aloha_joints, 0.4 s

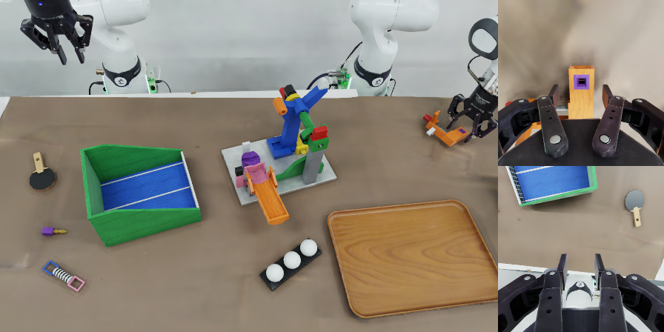R joints 12 -37 -7 -127 -4 91 3, 352 -392 343, 1 1 -100, 11 -99 -1, 33. L joints -17 -29 54 -162 19 142 -99, 297 615 21, 9 -15 -98, 84 55 0, 58. Camera 1030 -45 896, -58 3 -82, 2 100 2
[-0.294, -0.498, 0.943, -2.828, 0.328, 2.482, -1.725, 0.66, 0.214, -0.652, -0.119, -2.224, -0.068, 1.596, 0.044, 0.38]

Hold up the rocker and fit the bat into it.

[-0.301, -0.490, 0.948, -2.829, 0.324, 2.490, -1.719, 0.01, 0.214, -0.653, -0.119, -2.229, -0.071, 1.600, 0.044, 0.37]
